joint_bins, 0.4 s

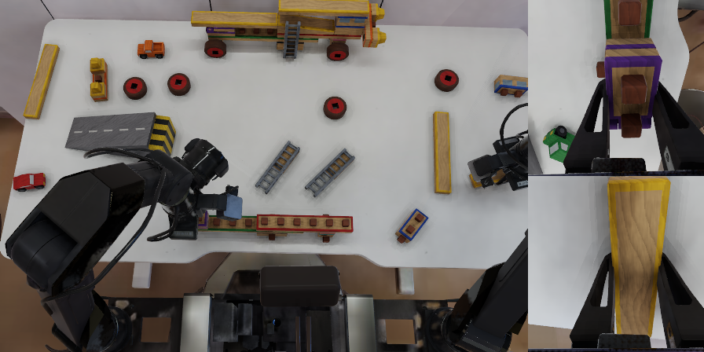R joints -25 131 -73 32 0 -128, 323 -479 14, 0 0 -100, 97 23 0, 31. L joints -37 109 -53 33 0 53, 206 174 75, 0 0 -100, -100 2 0, 31. Camera -1 33 954, 32 0 -95, 0 -100 0

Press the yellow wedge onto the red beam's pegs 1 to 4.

128 128 128 129 128 128 0 128 132 132 124 128 127 0
